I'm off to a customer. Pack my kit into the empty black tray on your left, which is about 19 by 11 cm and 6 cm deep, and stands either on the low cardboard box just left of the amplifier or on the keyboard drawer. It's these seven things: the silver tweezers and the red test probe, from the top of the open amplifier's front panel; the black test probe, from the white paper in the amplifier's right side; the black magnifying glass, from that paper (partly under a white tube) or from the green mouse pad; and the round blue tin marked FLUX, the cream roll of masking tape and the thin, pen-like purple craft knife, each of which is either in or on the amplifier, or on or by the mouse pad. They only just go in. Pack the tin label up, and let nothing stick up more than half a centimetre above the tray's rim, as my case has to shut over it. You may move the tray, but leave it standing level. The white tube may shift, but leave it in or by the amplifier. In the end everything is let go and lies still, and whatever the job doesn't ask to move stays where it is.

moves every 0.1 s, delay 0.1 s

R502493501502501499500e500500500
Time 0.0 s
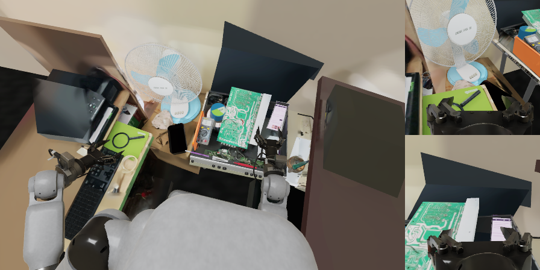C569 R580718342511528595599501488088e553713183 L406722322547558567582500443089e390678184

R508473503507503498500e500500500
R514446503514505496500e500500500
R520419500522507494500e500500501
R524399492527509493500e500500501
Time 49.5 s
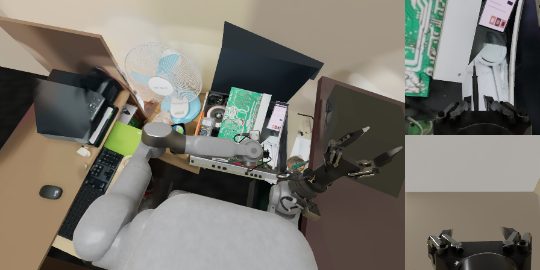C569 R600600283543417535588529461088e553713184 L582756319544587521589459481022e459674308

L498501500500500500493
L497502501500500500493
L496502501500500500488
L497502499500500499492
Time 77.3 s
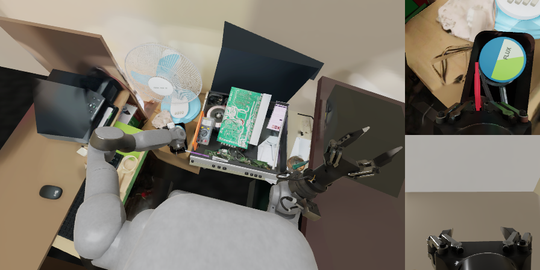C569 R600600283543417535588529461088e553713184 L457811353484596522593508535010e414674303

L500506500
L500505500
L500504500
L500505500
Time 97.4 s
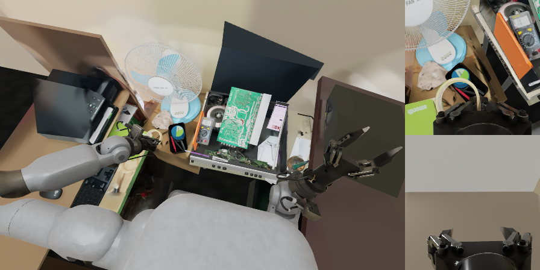C569 R600600283543417535588529461088e553713184 L455736333531586541583497445005e362633259

L526517520495498505496
L526519519494498505496
L523522517494499505496
L520525517495499505496
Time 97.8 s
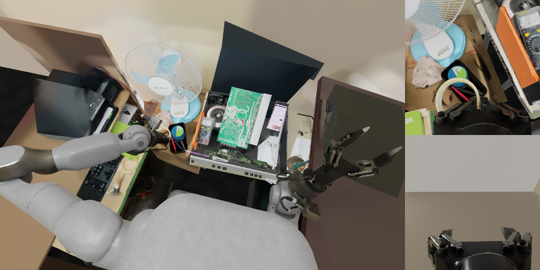C569 R600600283543417535588529461088e553713184 L464745339522592533585498447005e370643277

L517525514496499505496
L512528510498500503496
L508533506e516508518
L504536502e515507515
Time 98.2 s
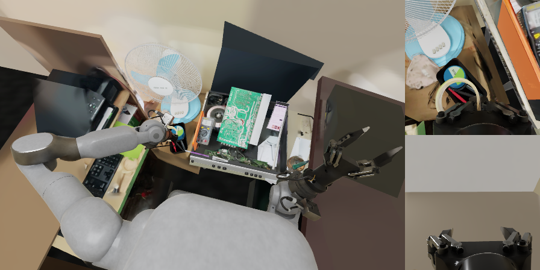C569 R600600283543417535588529461088e553713184 L469757344518594530585500448005e379650288

L504534503
L504534504
L504536502
L504537501
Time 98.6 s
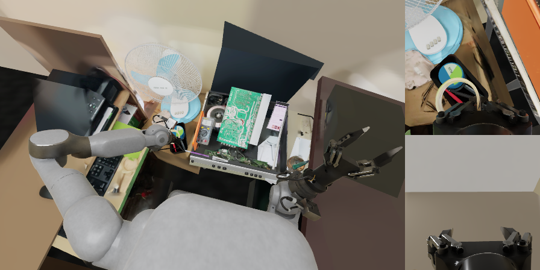C569 R600600283543417535588529461088e553713184 L471773345518594530585501448005e386655293

L504537502
L504535502e517513510
L502521501e512506509
L502516501
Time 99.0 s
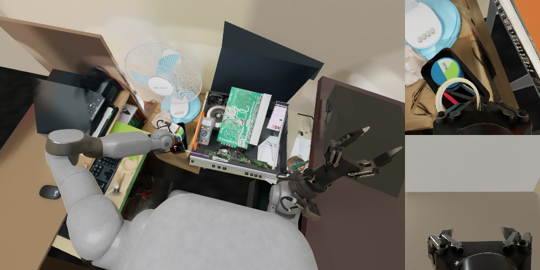C569 R600600283543417535588529461088e553713184 L471785345518594530585501448005e391660295

L504516504
L505518502
L503515501
L503511501
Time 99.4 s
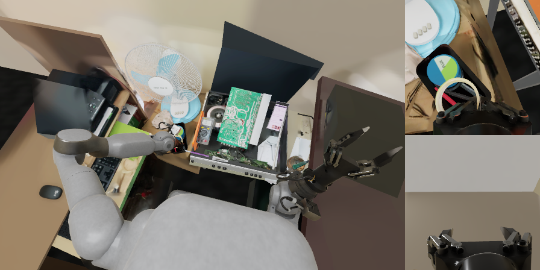C569 R600600283543417535588529461088e553713184 L472791346518594530585501448005e394663296

L503509501
L503507501
L503505501
L503505501
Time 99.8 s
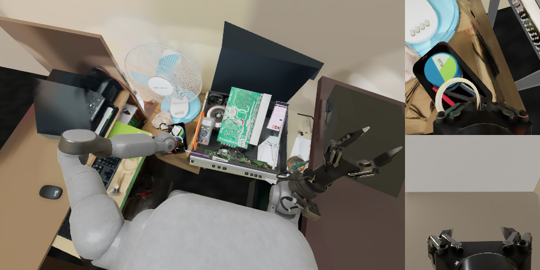C569 R600600283543417535588529461088e553713184 L472794347518594530585501448005e395665297

L504505500
L503503500
L503503500e505498505
L503503501e506498505
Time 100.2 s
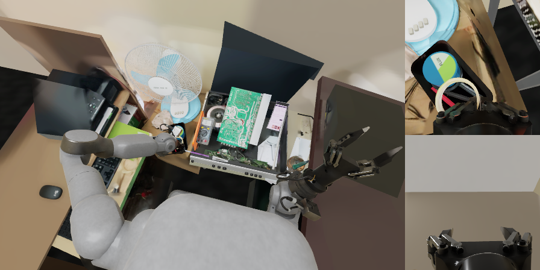C569 R600600283543417535588529461088e553713184 L472796346518594530585501448005e396665297

L504500501
L503498502
L504498502
L504498502
L504498501
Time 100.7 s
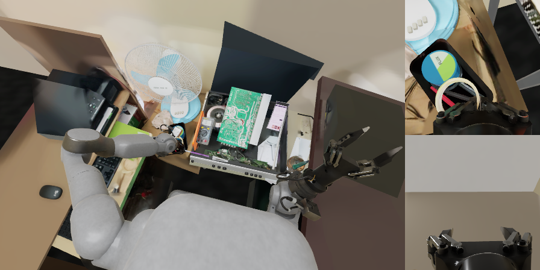C569 R600600283543417535588529461088e553713184 L473797347518594530585501448005e397665298

L502498501
L502499500
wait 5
L500510500
L500519500
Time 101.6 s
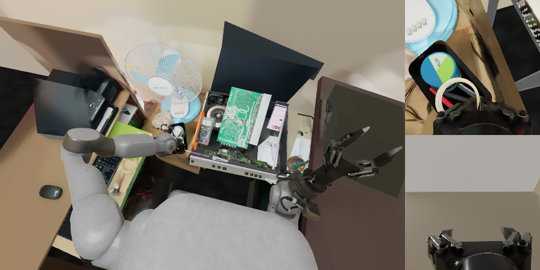C569 R600600283543417535588529461088e553713184 L474797347518593530585500448005e398666298

L498517498
L497515499
L499515500
L498515498
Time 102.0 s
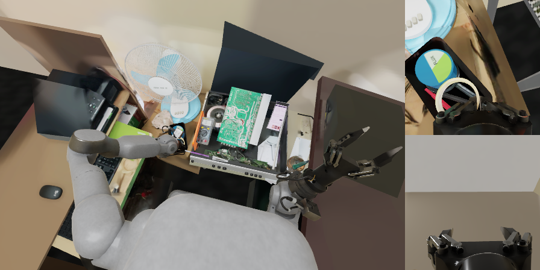C569 R600600283543417535588529461088e553713184 L474803347518594530585500448005e401669299

L497512499
L498510500
L498509499
L498508499
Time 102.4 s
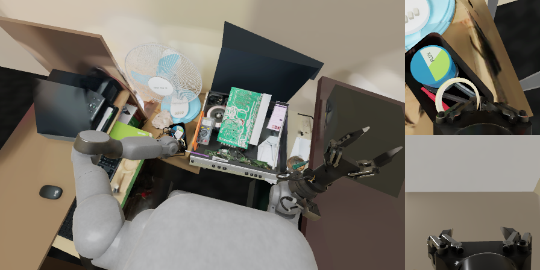C569 R600600283543417535588529461088e553713184 L474807347518594530585500448005e403671299

L498507499
L498507500
L498506499
L498504499
